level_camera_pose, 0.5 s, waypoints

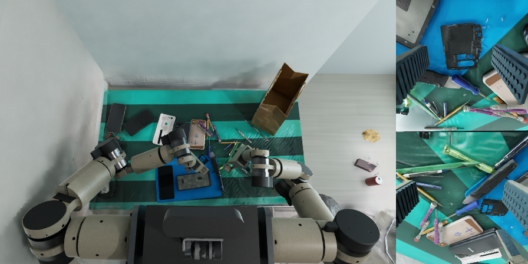R 155 1126 226, -18 97 13, -62 0 -79, 75. L 11 1180 219, 16 97 16, -69 0 72, 61. Camera 1226, 1 95 30, 100 -1 0
R539782306482597513438500421075 L503795305516597516431500572061

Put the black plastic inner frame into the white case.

R539782306482597513438500421076 L506803308515598516428500569062
